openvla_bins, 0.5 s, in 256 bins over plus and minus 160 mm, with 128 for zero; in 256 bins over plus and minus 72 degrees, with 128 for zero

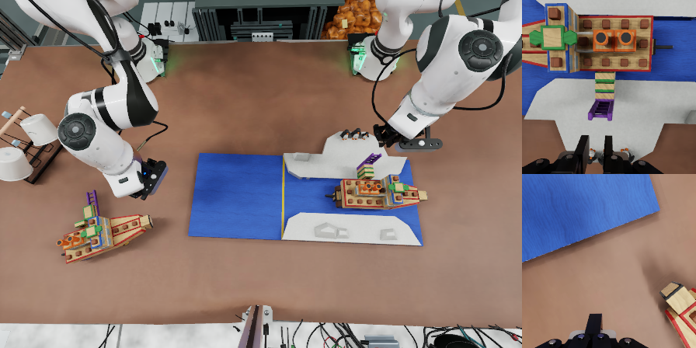R -344 35 801, 1 33 95, -37 88 -30, 0. L 367 -92 740, 2 33 95, -100 -2 3, 18. Camera 936, -2 -33 -94

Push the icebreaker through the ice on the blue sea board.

128 128 128 128 128 128 1 129 165 157 128 128 128 52
